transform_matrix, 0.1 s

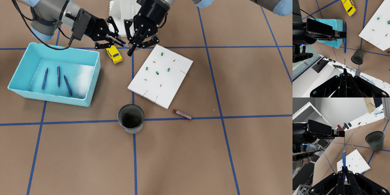R 361 -47 228, 21 84 -49, 55 -52 -65, 9. L 463 -14 305, 55 -52 -66, 21 85 -49, 0. Camera 847 -9 802, -41 7 -91, 6 100 5
right matrix: 0.807 0.550 0.214 0.361 0.131 -0.521 0.844 -0.047 0.575 -0.653 -0.492 0.228; gripper: 0.009
left matrix: -0.810 0.208 0.548 0.463 -0.133 0.845 -0.518 -0.014 -0.571 -0.492 -0.657 0.305; gripper: 0.000

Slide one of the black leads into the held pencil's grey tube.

right matrix: 0.807 0.550 0.215 0.361 0.129 -0.520 0.845 -0.047 0.576 -0.654 -0.491 0.228; gripper: 0.000
left matrix: -0.810 0.208 0.548 0.459 -0.133 0.845 -0.518 -0.015 -0.571 -0.492 -0.657 0.304
